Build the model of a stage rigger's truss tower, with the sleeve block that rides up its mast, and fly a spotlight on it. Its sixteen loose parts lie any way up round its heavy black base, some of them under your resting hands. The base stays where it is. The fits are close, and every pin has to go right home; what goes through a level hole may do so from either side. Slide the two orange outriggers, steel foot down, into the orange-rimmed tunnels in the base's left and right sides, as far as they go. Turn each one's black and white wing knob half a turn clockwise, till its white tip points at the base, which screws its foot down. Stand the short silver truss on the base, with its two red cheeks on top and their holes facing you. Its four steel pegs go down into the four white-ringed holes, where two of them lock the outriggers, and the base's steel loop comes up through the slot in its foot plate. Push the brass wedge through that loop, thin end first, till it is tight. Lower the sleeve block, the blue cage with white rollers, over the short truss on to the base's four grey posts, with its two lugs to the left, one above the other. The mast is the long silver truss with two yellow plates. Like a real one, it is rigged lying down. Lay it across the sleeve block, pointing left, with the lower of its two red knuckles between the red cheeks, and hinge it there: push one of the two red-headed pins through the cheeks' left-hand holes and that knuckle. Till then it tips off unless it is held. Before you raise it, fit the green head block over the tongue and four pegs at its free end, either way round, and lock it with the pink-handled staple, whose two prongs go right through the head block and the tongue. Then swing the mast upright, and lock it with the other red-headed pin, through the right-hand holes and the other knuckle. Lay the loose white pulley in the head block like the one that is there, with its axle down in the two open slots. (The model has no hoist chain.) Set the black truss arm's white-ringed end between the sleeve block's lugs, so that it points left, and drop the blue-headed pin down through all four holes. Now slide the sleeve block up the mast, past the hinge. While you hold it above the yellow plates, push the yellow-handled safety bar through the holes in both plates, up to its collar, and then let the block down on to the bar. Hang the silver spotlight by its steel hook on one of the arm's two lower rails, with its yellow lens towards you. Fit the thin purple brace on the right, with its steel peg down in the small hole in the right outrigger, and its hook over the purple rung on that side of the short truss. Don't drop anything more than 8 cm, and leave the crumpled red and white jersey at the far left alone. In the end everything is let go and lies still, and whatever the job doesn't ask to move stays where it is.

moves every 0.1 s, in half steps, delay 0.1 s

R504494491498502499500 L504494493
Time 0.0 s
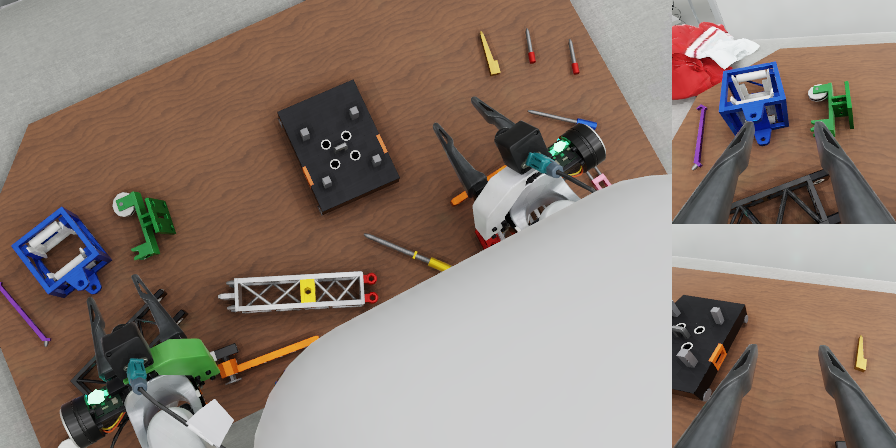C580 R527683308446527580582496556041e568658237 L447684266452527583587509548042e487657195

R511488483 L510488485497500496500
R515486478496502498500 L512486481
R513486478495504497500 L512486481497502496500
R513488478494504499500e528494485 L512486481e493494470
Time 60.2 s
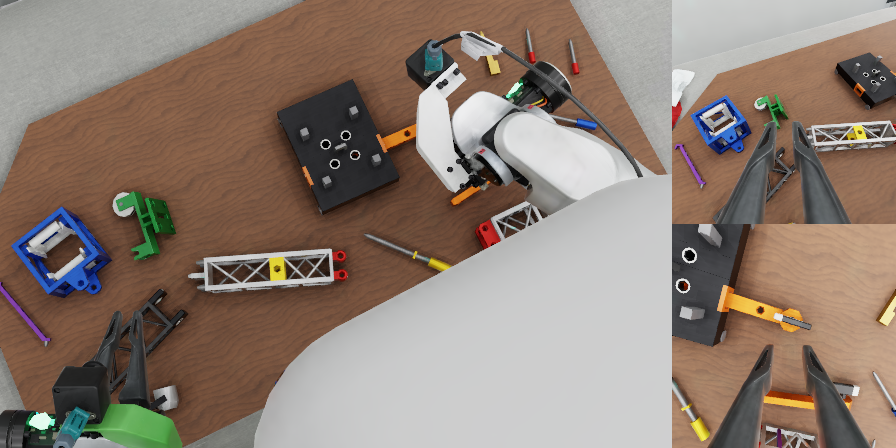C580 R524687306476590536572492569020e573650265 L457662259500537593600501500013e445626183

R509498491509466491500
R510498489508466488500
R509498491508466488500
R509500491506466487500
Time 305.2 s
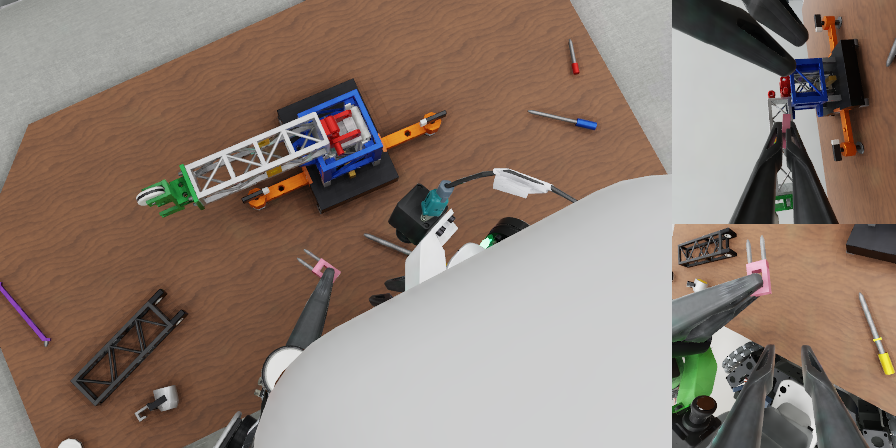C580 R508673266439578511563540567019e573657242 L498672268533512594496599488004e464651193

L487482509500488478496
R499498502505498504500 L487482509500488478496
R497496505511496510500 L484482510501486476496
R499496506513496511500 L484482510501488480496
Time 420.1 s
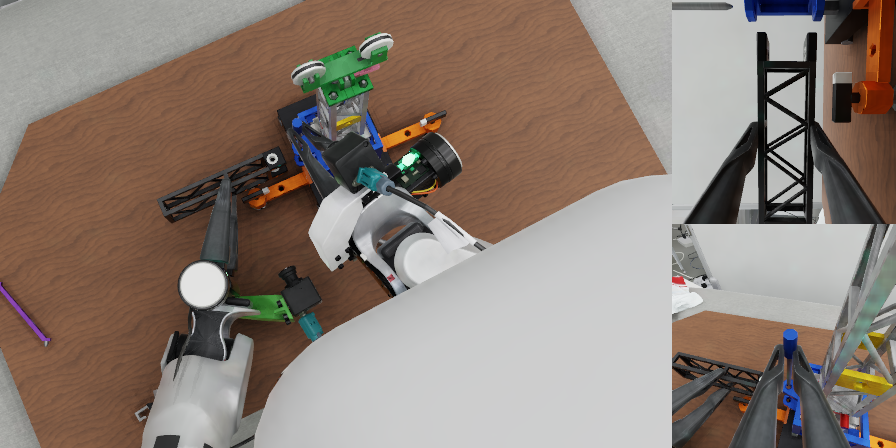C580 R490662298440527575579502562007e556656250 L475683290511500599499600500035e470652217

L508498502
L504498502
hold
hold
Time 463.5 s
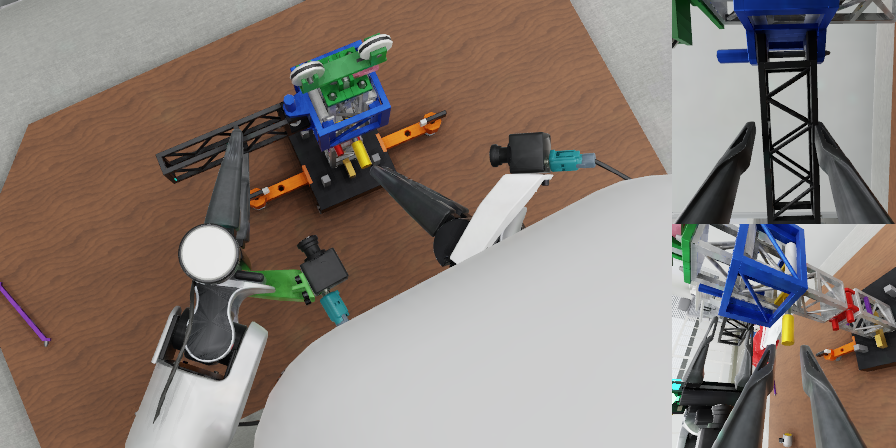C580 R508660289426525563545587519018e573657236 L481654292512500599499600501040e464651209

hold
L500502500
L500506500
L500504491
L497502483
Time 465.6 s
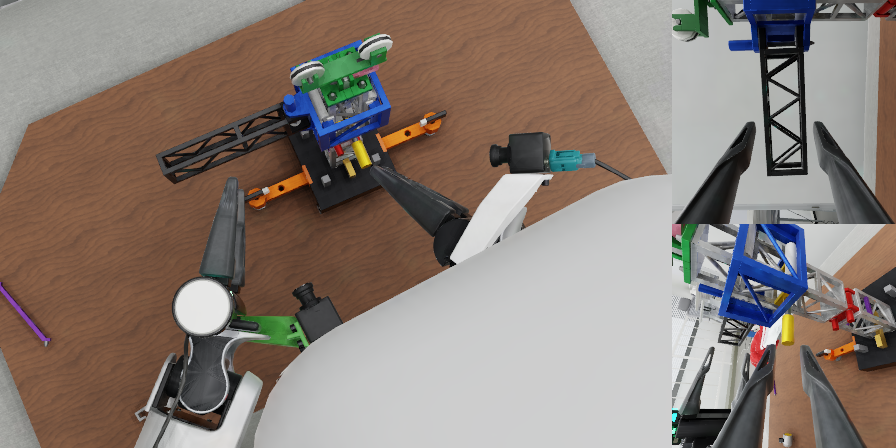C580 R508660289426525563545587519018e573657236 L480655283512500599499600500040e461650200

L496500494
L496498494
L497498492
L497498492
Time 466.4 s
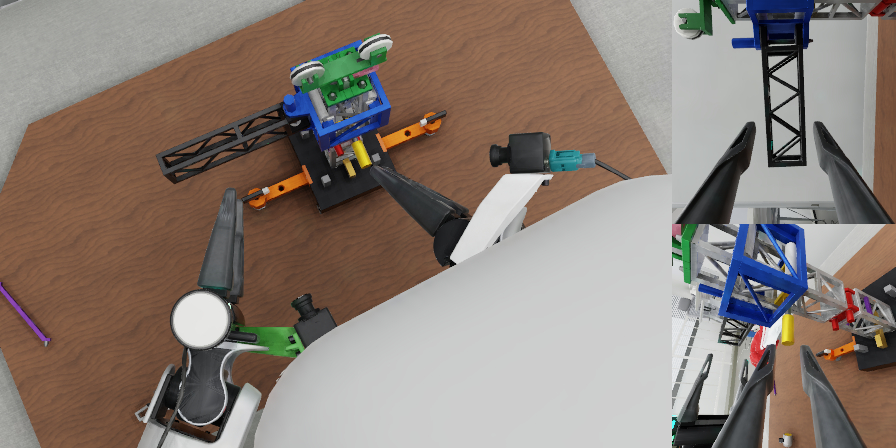C580 R508660289426525563545587519018e573657236 L480655281512500599499600500040e461649198

hold
R509498500504498495500 L495502491493498501494
R518498500507496490500 L494506486484496501494
R521500502510496489500 L493512479479494501500
R523500503510496489500 L492514476477492502500
R523500503510496489500 L490514475475492501500
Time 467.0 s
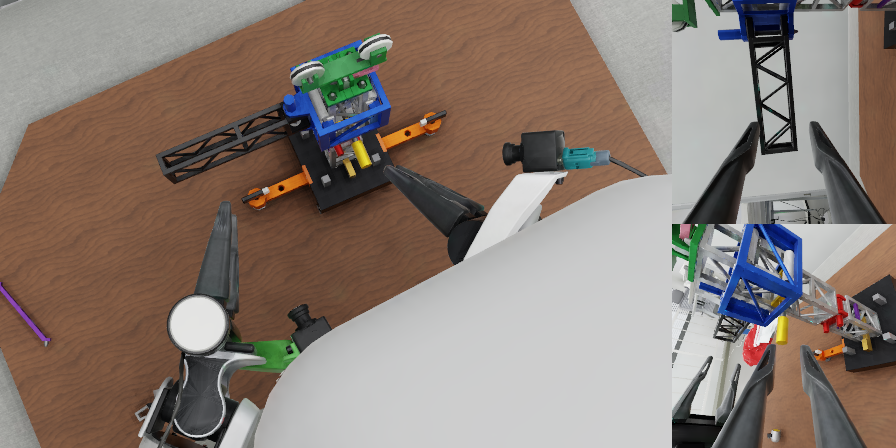C580 R512659289426526562550583525018e577656236 L478657278509512599498599489035e460648195

R513500502505498494500 L495506484487496500500
R514500503505496494500 L495508484487498500500
R522500504510494489500 L492514480479494501500
R529500505511494487500 L489516477477492502500
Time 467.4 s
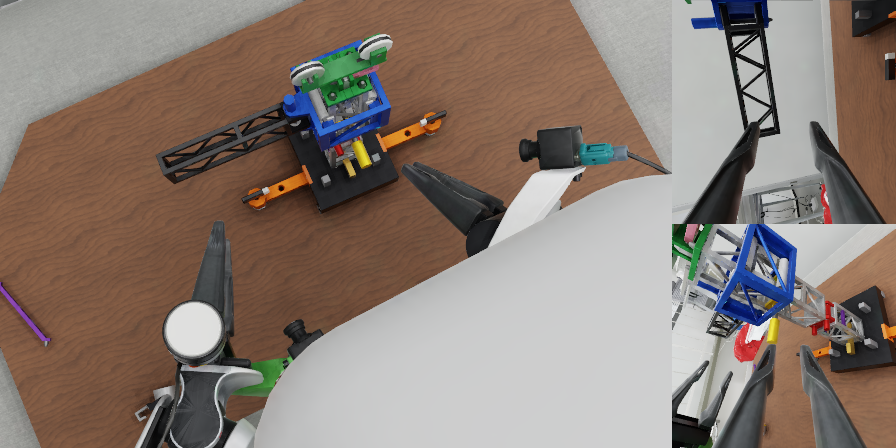C580 R515659290426526562554578531018e580655237 L477659274505525597498597475035e458647193

R519500503506496492500e512494495 L495508484484496501500
R516502503506498492500e511494496 L495508484484498501500
R522502506509496491500 L492514480479494501500
R528500507512494488500 L489516477477494502500
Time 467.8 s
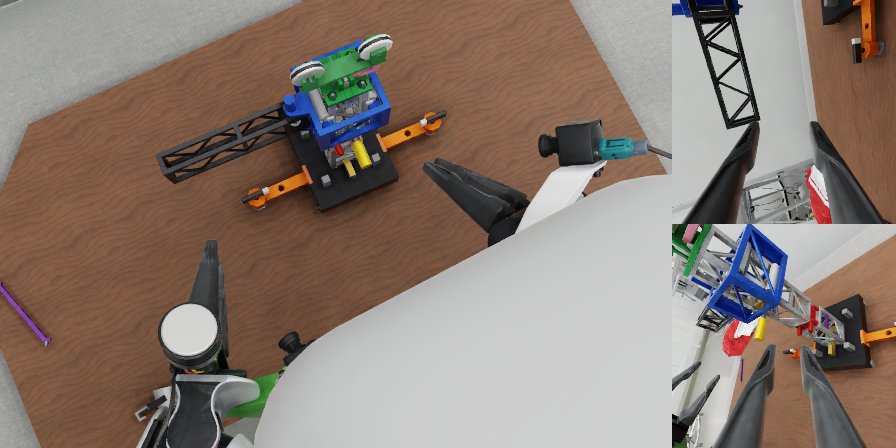C580 R520659291426528561558573537018e584653237 L475662270500538592498592462035e458646191

R518500504506496492500 L495510484486496502500
R517502506506496492500 L494510486486496502500
R524500510510496489500 L492514480479494501500e485486499
R529502510511496487500 L489514477478494500500e479482501
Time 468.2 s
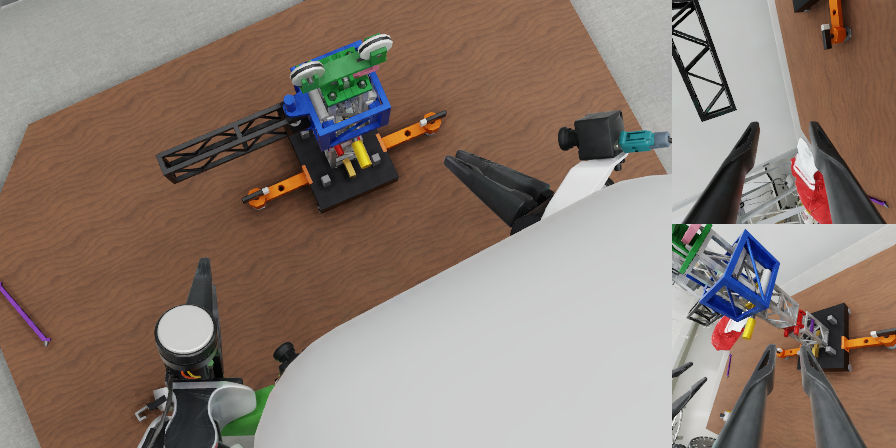C580 R524659292426529560561566544018e589651239 L473665266496550586499586450035e457645189

R519502507506496492500 L494510486486498502500
R519502507506496492500 L494510486486496502500
R524502510510496489500 L492514480479494501500
R526504511511496487500 L493516479478494500500e480482508
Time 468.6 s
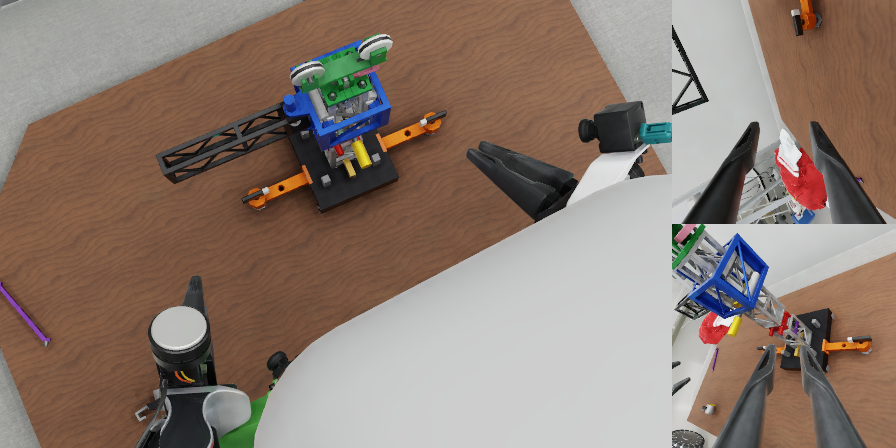C580 R529659294426530560564559550018e593648240 L471668262492561579501579439035e455643189

R520502510508496493500 L494512486484498501500e474478512
R520502510508496493500 L491508487485498504500
R523502511510496489500 L491514482481494502500
R528502511511496487500 L492516480479494501500
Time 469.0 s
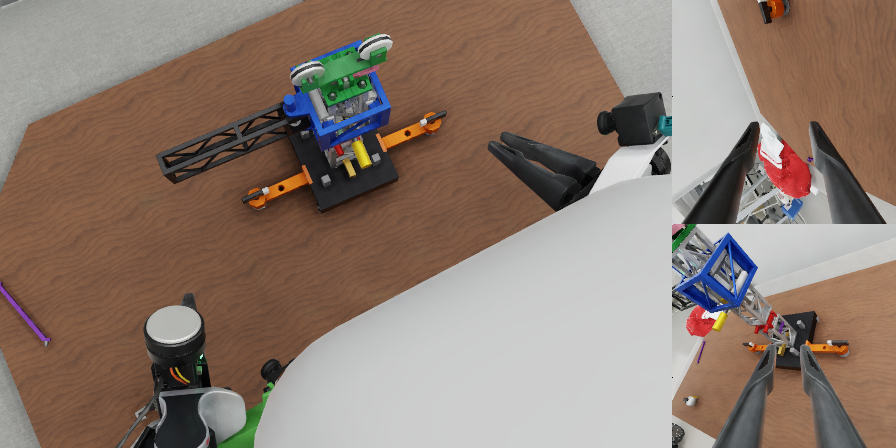C580 R533660296426531559566551556018e596645241 L469671259489571569502570428035e452640191

R520502510506498492500 L494512486484496501500e483484512
R520502510506498492500 L494514486484496501500e480480514
R525502512509496491500 L487516485480496504500
R527504513510494489500 L489518481479494503500
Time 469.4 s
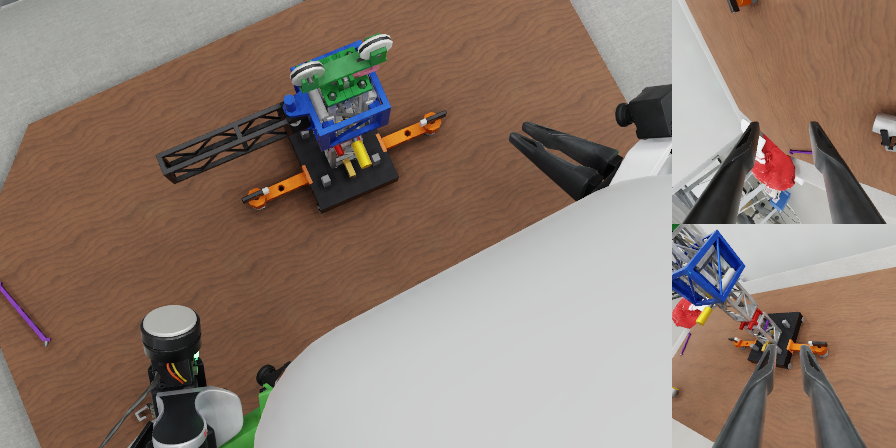C580 R538660298426533559567543560018e599642242 L468674255486580558505559420035e450638192

R522502511509496491500 L491512487484496501500
R522502511509498491500 L493512488484496501500e486484515
R523502511510496489500 L490516484479494501500e484482519
R527502513510496489500 L486516484479494503500
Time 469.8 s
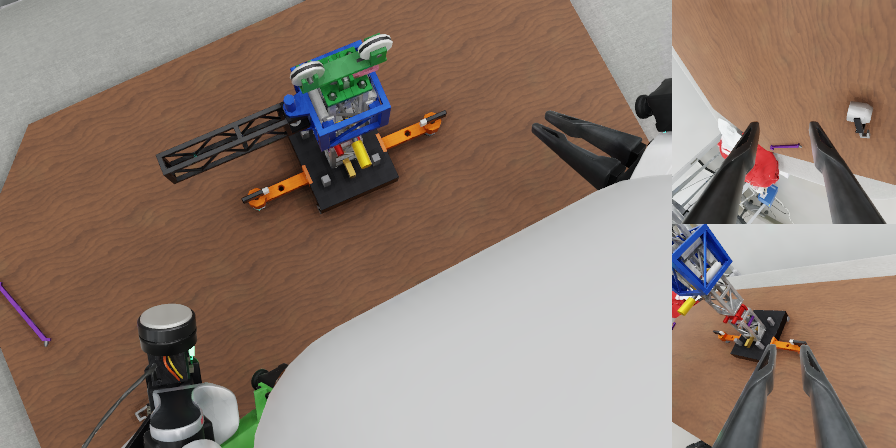C580 R542661300427534559568534565018e601640243 L466677252483587546508548413035e449637194

R522502511508496493500 L491514487484496501500
R522502511509496491500 L495514488484496501500
R523502511510496489500 L494516486481496502500e490488520
R523502511509496491500 L494516486481496502500e487482522
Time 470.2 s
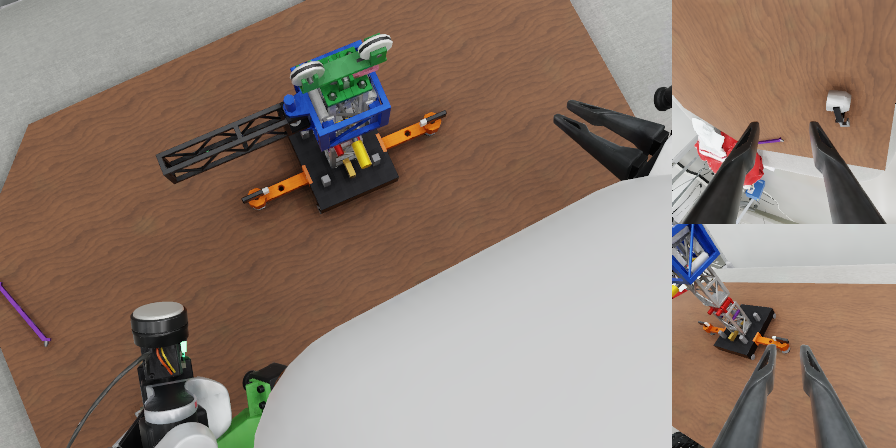C580 R547661302427535559568525569018e603637244 L464681249481592533511536407035e448637196

R522500511506496492500 L487512489483496503500
R520500510506498492500 L492512489484496501500
R516500508508498493500e501498498 L494512490487496500500
R516502508508498493500 L495512491488496501500e491488518
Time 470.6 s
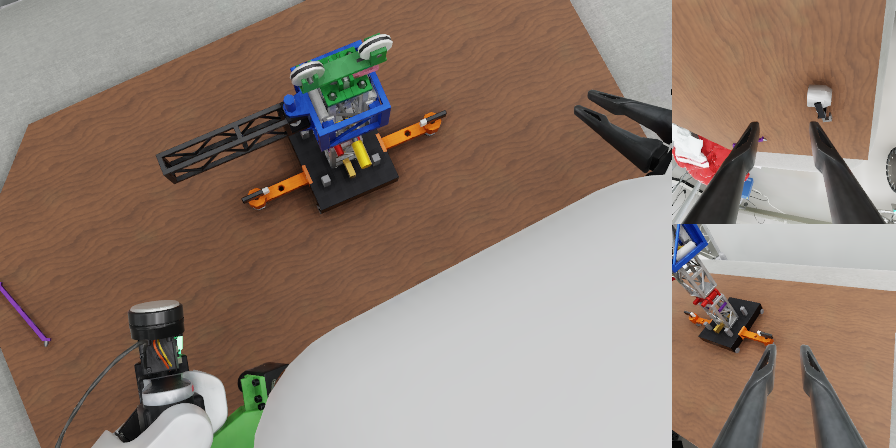C580 R551661304428536559567517572018e605635244 L462684246479595521514524404035e446635200

R514502507505498494500 L495510491488498501500e489484522
R513500506504498495500 L492506494490498502500
R513500506504498495500 L495508496490498502500
R511500505 L497508496491498500500
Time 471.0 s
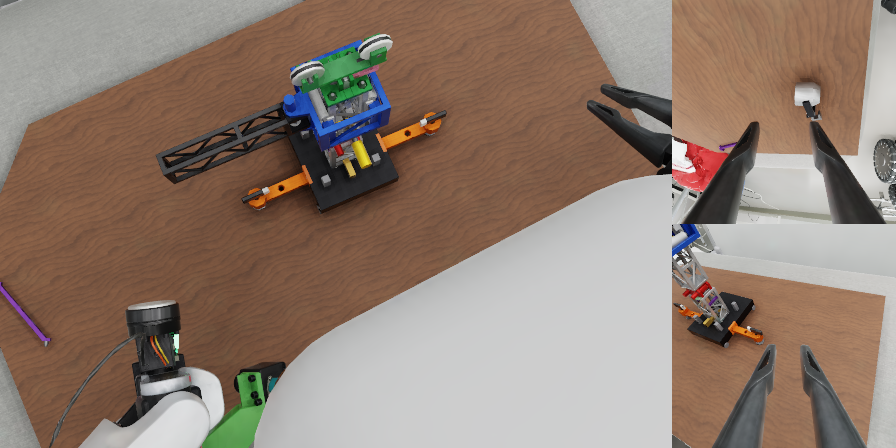C580 R554661305428537559566511574018e605634244 L461686244478597513516517403035e445633202

R509500504504498497500 L498506495494498499500e494486517
R507500504504498495500 L498506495493498501500e490482520
R507500504 L495504497493500501500
R509500504504500497500 L498504499494500499500
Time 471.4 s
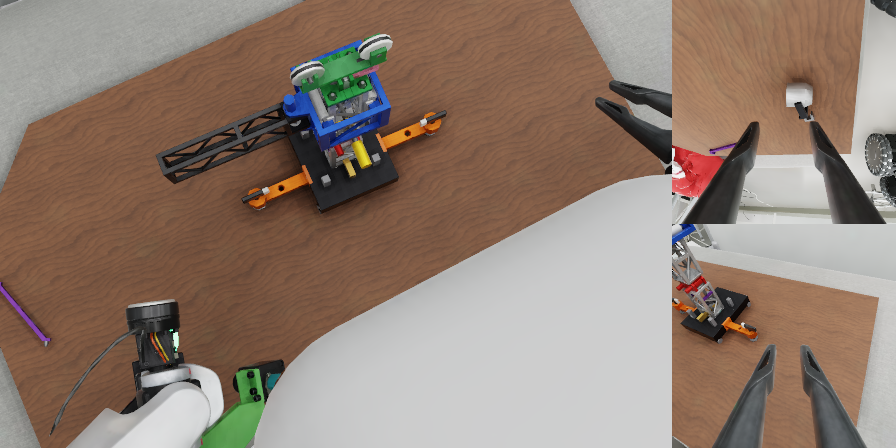C580 R556661306428538559566508575018e606633245 L460687243477597507518511402035e444631205

R507500504 L499504497496498500500
R505500503502498496500 L499504497495498502500
R507500504 L500504496e495484520
R507500504504498497500 L499504497496500500500e492480521
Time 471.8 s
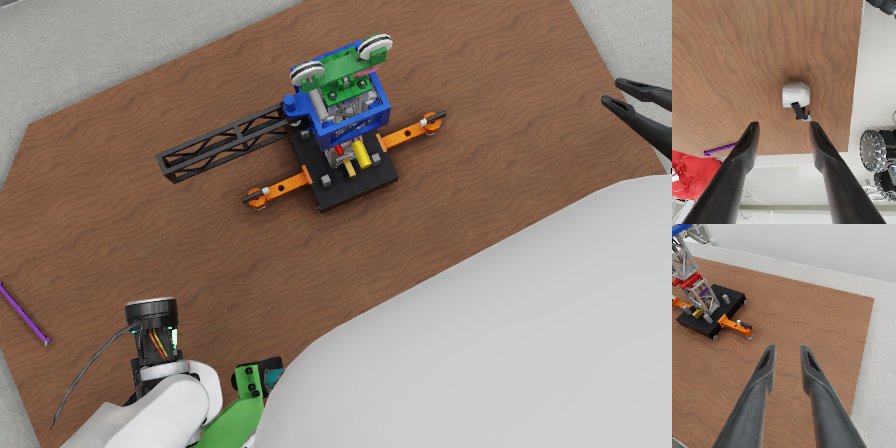C580 R557662307429538559565506576018e606633245 L460688243477597503519508402035e445631206

R505500503 L494502499495500502500
R505500503504500497500 L499504497
R507500504 L499504497496500500500
R506500505503500499500 L497504496494498499500e498488517
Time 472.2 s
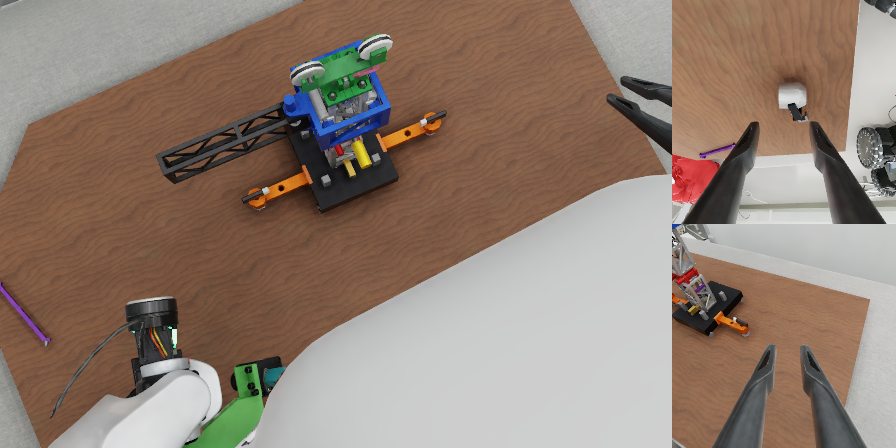C580 R558662307429538559565503576018e606632245 L460689242477597500520505402035e444629209

R505498504504498497500 L497504496494498499500e497486519
R505498503 L497502501496500500500
R505498503 L501504498
hold
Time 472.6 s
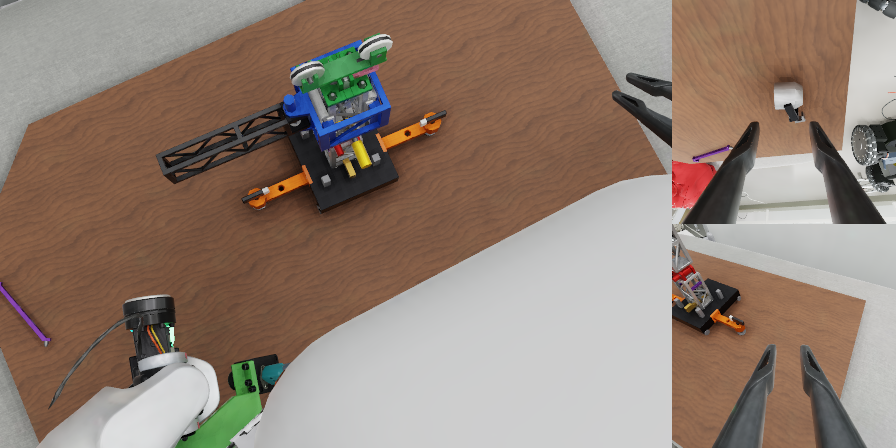C580 R559662308429538559564501577018e606632245 L459690242477597497521501402035e444628211

hold
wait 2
L499512497
L498524499497500501500
L498520499
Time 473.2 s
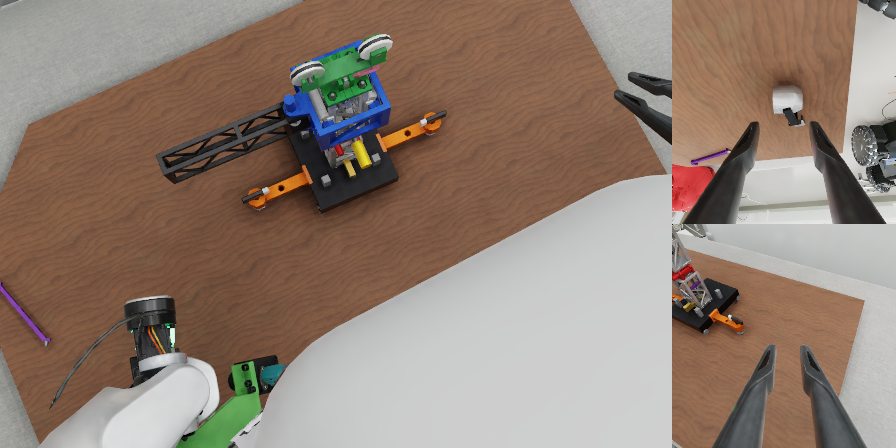C580 R559662308429538559564501577018e606632245 L459692241477597496521501402035e444628211

L498518499
L496520498
L496516498e503498513
L498512499e500494513
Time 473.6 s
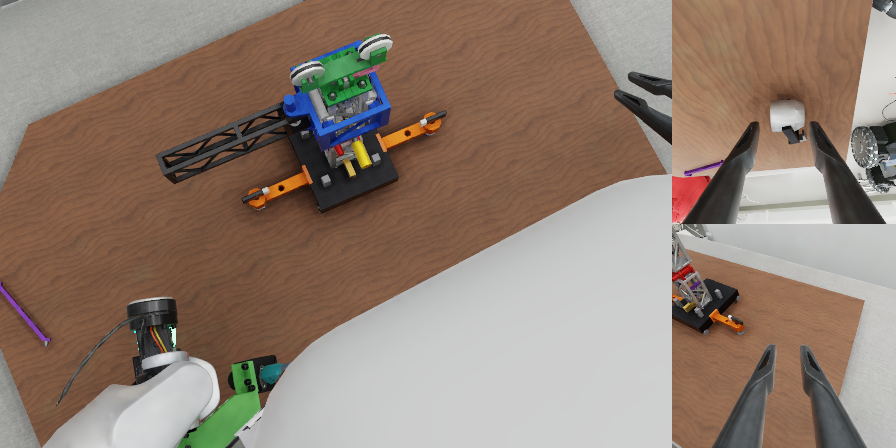C580 R560662308429538559564501577018e606632245 L458696241477597495520500402035e445630213

L496508503
L497504501
hold
L500500500502500501465
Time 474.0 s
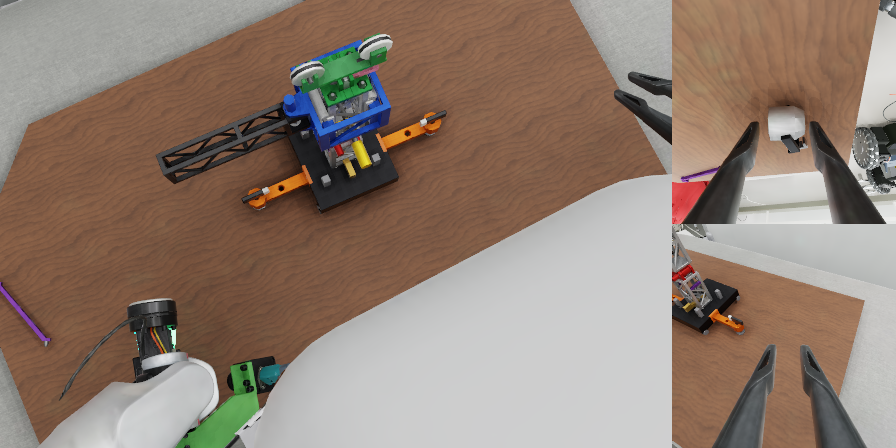C580 R560662308429538559564501577018e606632245 L458697241477597495520500402035e445630214

L500500500502500501465
L501500498500500500480
L501500498500500500480
L501500498500500500480
L500492500
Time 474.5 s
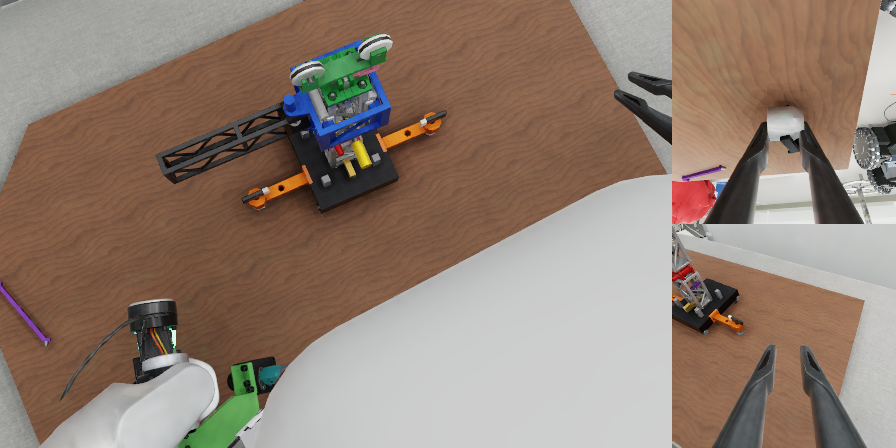C580 R560662308429538559564501577018e606632245 L458697241476597496520501402021e445630214

L500484500
L499476502
L498472504
L498470504
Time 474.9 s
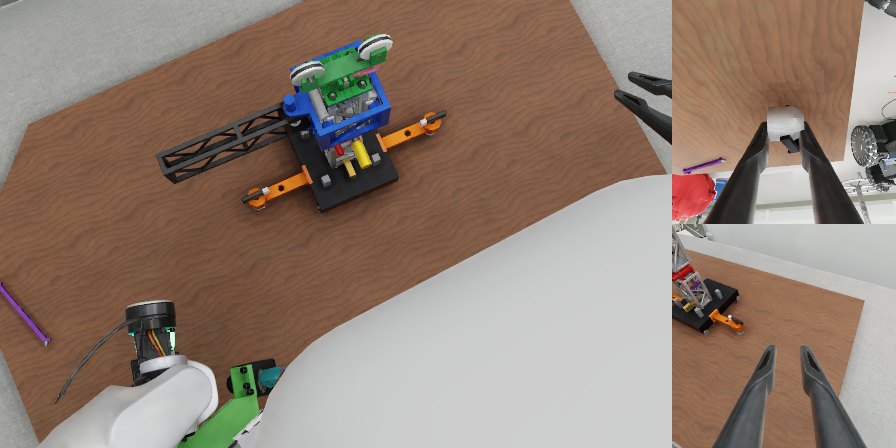C580 R560662308429538559564501577018e606632245 L458694241477597495520500402021e444628213

L498468504e491474505
L498474504e492476507
L498488504
hold
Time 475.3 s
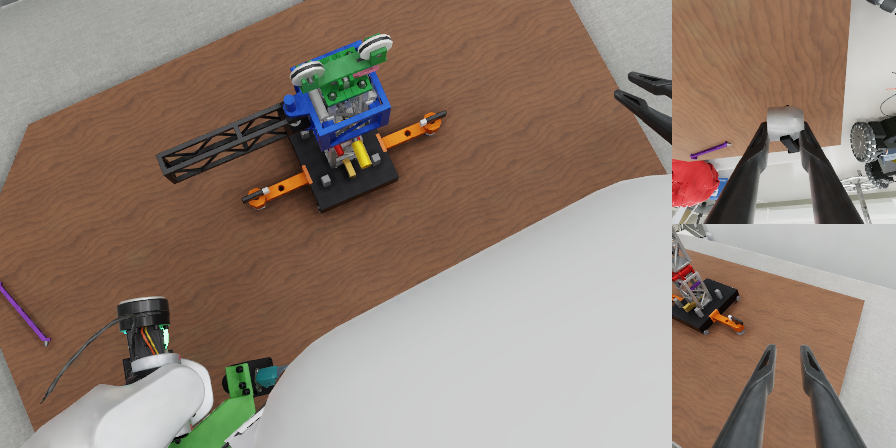C580 R560662308429538559564501577018e606632245 L458689241477597495520500402021e443624213

hold
hold
R496502494503496499515 L503496504503506499490
R494502490505492498516 L505494507507514499490
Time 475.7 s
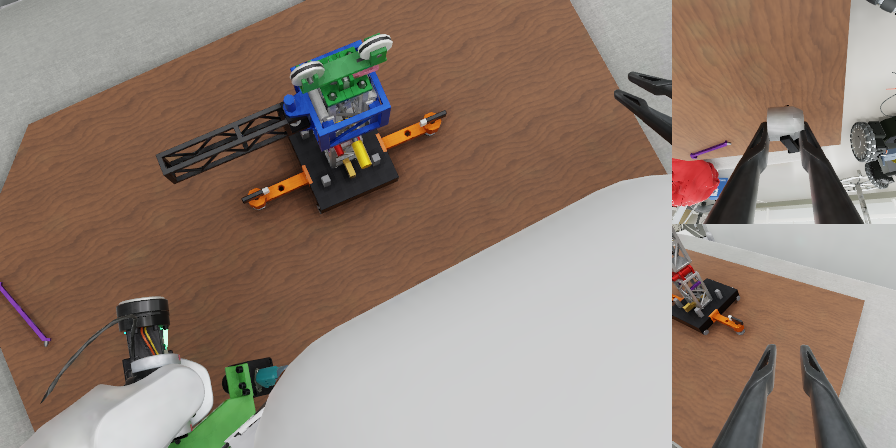C580 R559661308429538559564500577020e606632245 L458689241477597496520501402021e442624213

R490506484507490499510 L509490509513526497490
R488506483507490499500 L513488511513532495490
R486506480508488502500 L513490511513530495490
R482508478509486500500 L513492511513528497490
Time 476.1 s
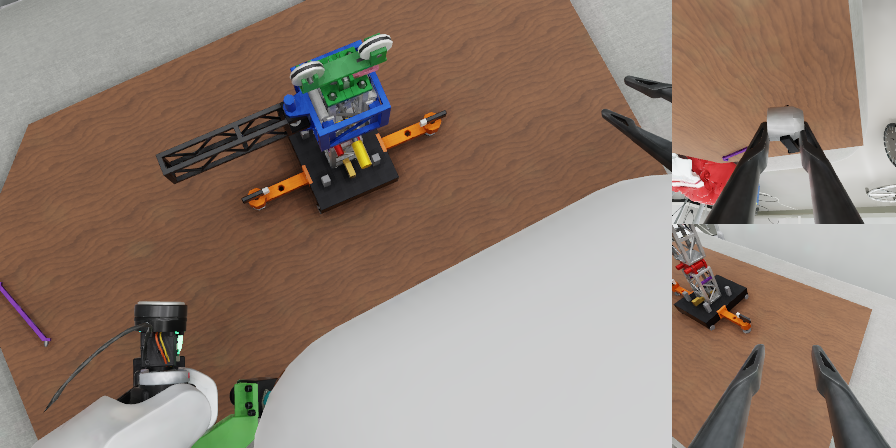C580 R557662305425535556558495581032e606632245 L460687243479597509501509400021e442622212

R486508482507490499500 L510494507510520498490e496484507
R484506483508490502500 L512494508510520498490e497484510
R480508481509488500500 L511492514513524497490
R480508481507488499500 L513494511509522495490
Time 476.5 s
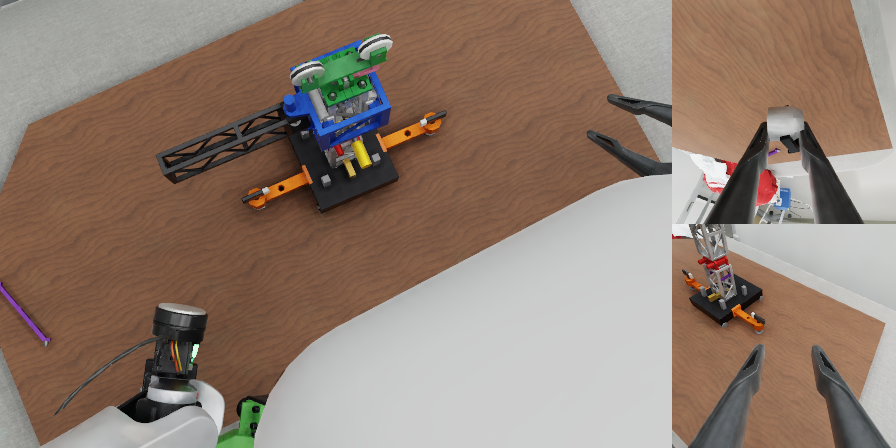C580 R554664301420532551551490586032e606633244 L463685245484597520485518403021e441620212

R480506481508490502500 L512496508508522497490
R478508480508490502500 L511496510510522498490
R478508482509488500500 L511496510510522498490
R487504491504492500500 L506498505505514498490e500486513
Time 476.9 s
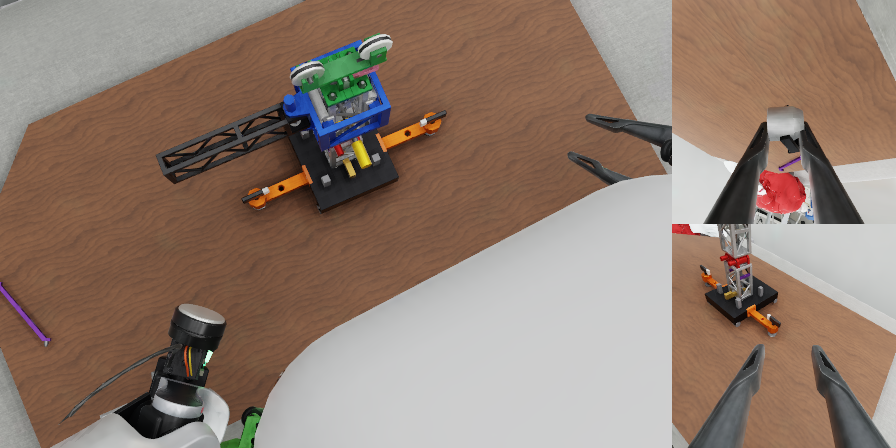C580 R550665297416529546543485589032e605635243 L466684247490595529470525408021e441619212

R487506489504494500500 L507498504505512498490e501486516
R481508484506492501500 L510496512510518498490
R478508482508490502500 L514498512510520498490
R483506489506494501500 L510498507507514499490
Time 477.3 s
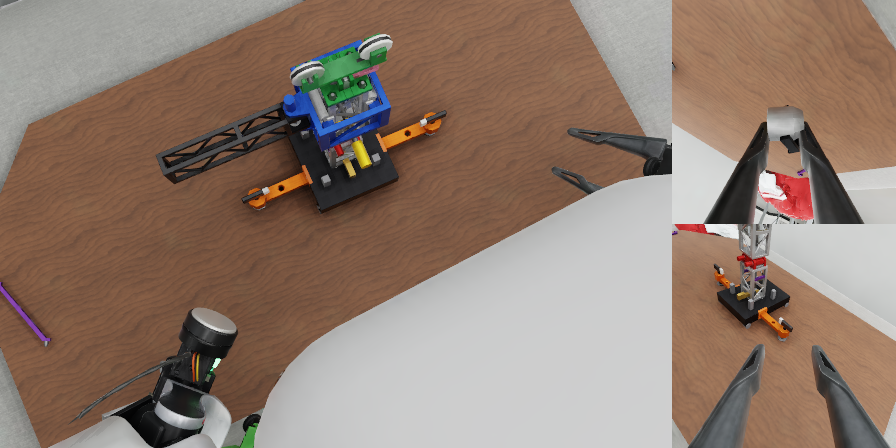C580 R547667294413527542538481591032e604637243 L467684248495593535460530414021e441617213

R483508489506494501500 L510498507507516499490
R480508486507492499500 L511498510508518497490
R478508482507490499500 L513498511508518497490
R480506486506492501500 L509500509507516499490
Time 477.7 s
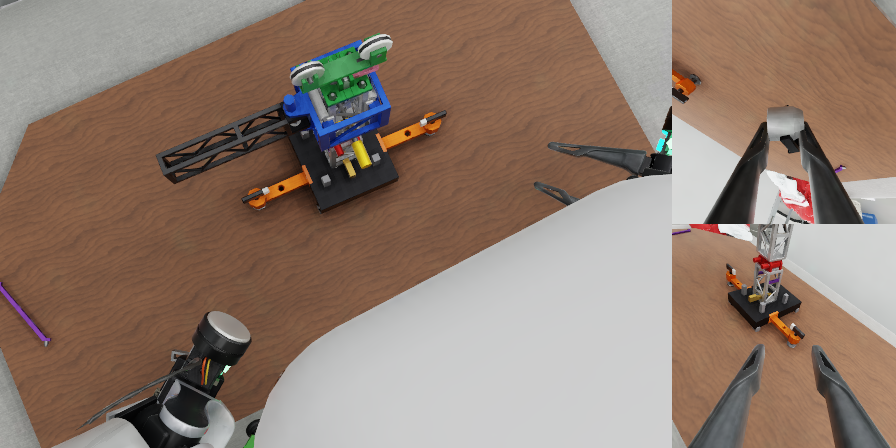C580 R543669291411525538532476592032e602638243 L470684250501591541450536421021e441617214

R481508488506494501500 L509500509507516499490
R479508488506492501500 L511500510508516497490
R477508484506490501500 L513500511510518498490
R478508485507492499500 L511500510507516499490
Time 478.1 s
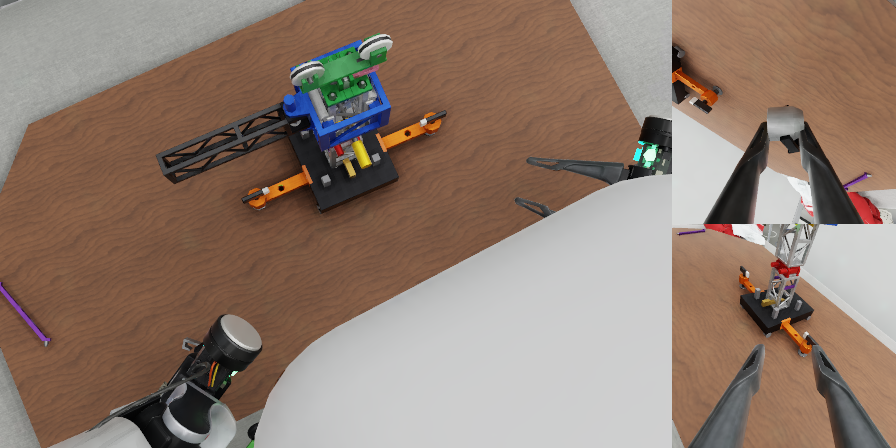C580 R539670288409523533526472592032e601640244 L472684252508589545441541430021e441617215

R479508488506494501500 L509500509507516499490
R478508487508492502500 L511500510510518498490
R476510486509490500500 L513500511508518497490
R478508487506492501500 L511500510507516499490
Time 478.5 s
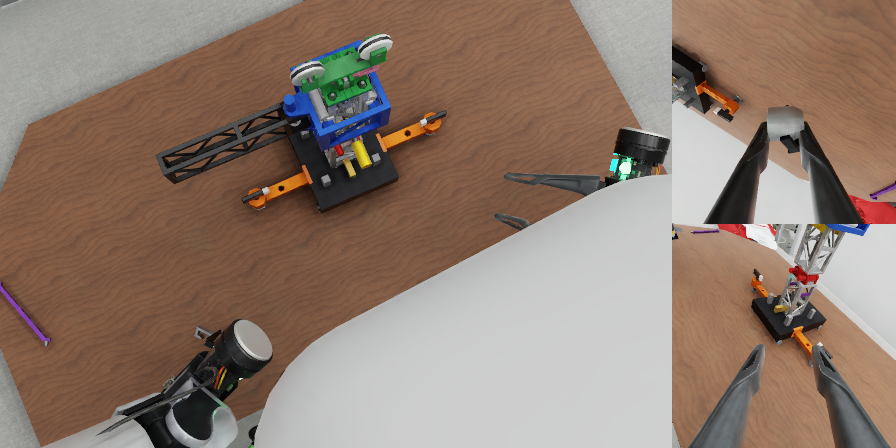C580 R535672285407522529521467592032e599643244 L475684253515586549434546440021e442617216

R478508487506492501500 L511500510507516499490
R476508486506492501500 L511502510508516497490e502508496
R476508486506492501500 L511502510510518498490e500510496
R478508487506492501500 L510502507507516499490
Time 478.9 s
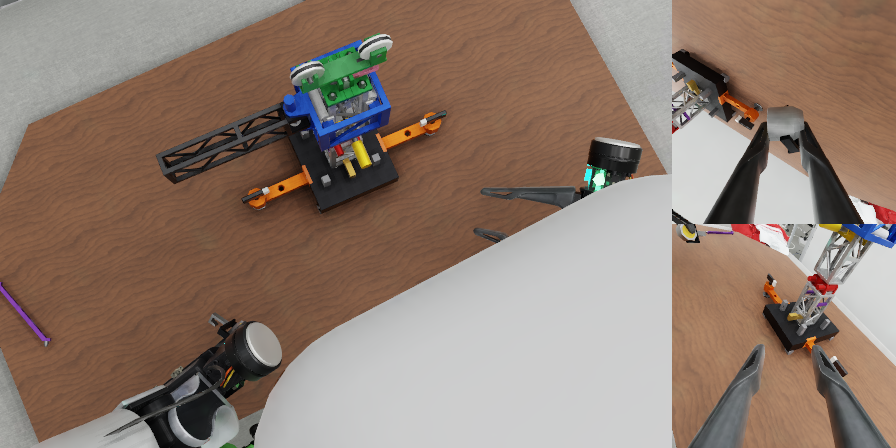C580 R530674282405521524515463592032e596645245 L477684255523583552428550452021e442618217

R478508487508492502500 L511500510507516499490
R476510486509492500500 L513502511508518497490
R475510488507492499500 L513502511508518497490
R477508489506492501500 L512502508507516499490
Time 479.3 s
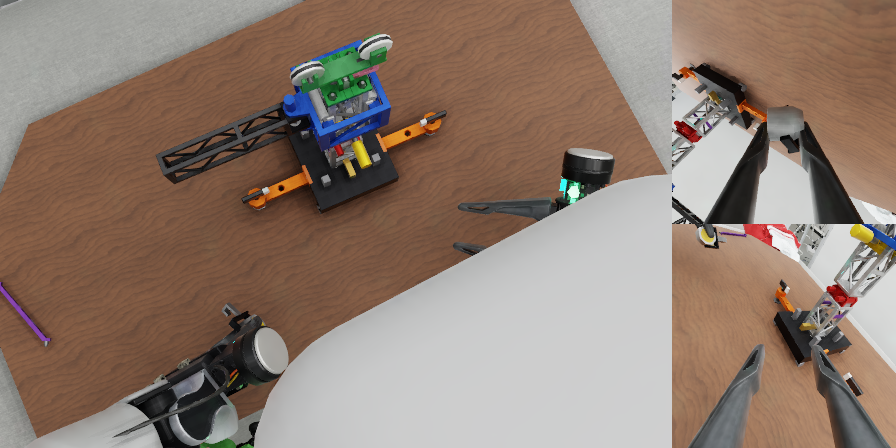C580 R525676279404520519509459591032e594647245 L480684257531579553423553464021e443619218

R476508486506492501500 L512502508507516499490
R476508486506490501500 L511502510510518498490e503510499
R475508488508490502500 L513502511510518498490e503512499
R477508489508492502500 L510504507507514499490
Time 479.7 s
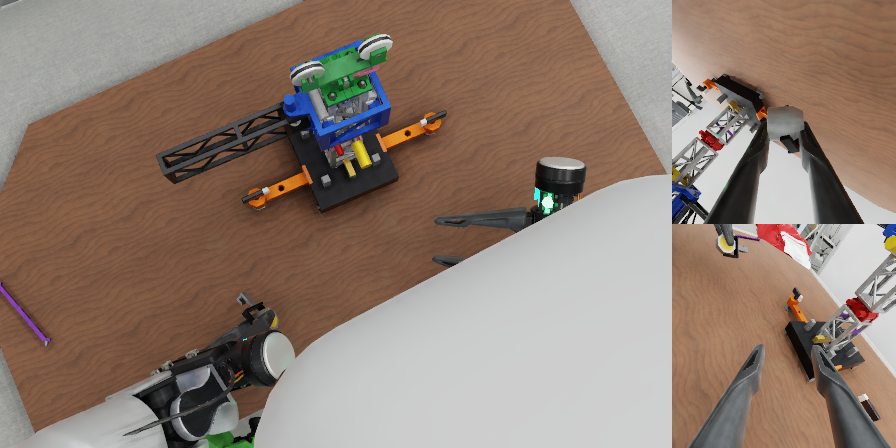C580 R521678276403519513503454589032e590649246 L482684258538575554420556478021e443620219

R475506488506492501500 L513502509507516499490
R473508487507492499500 L513504509508518497490
R473508487509490500500 L513504509508520497490
R478506489506492501500 L510504507507516499490
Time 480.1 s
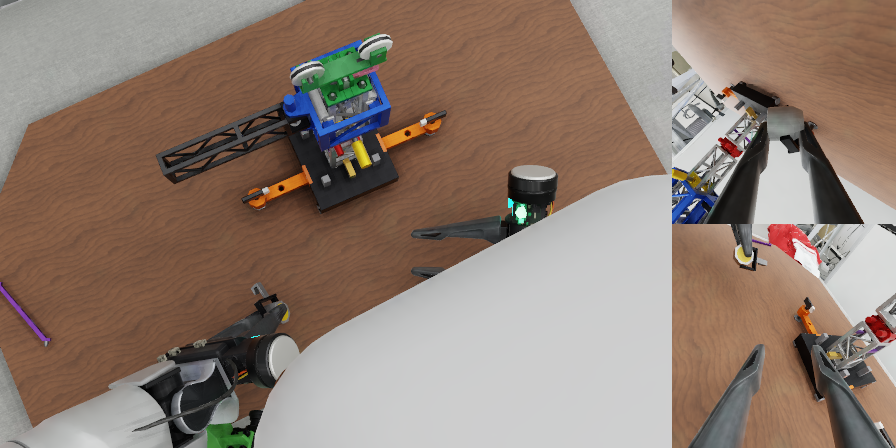C580 R516680273402519508497450586032e587651247 L485685260546571553419559491021e444621221

R478506489506492501500 L512504508507516499490
R478508487508492502500 L514504507507518499490
R477506489508492502500 L513504506507518499490
R478506489506492501500 L510504507507516499490
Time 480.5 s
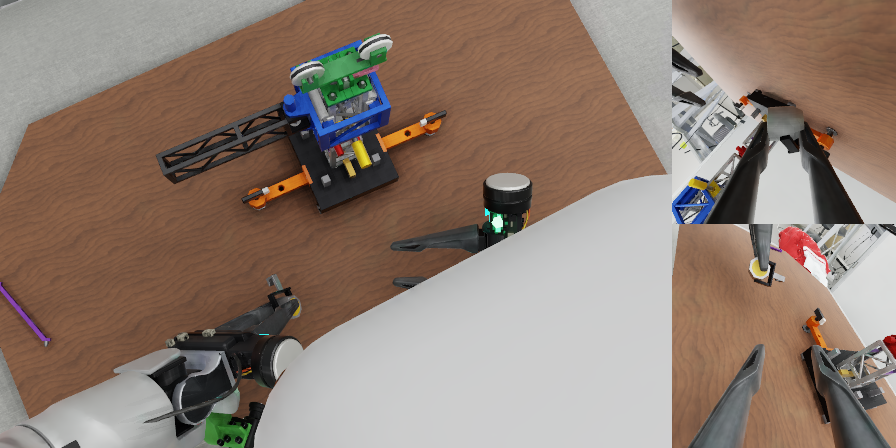C580 R512682271402518503492446584032e584653249 L488685262553568550420560505021e446622223

R486502493504494502500 L506502505504508497490
R487502494504496500500 L507502504504508497490e504510497
R486504493504494500500 L509504504505512498490
R484504492504494500500 L506504505504512500490
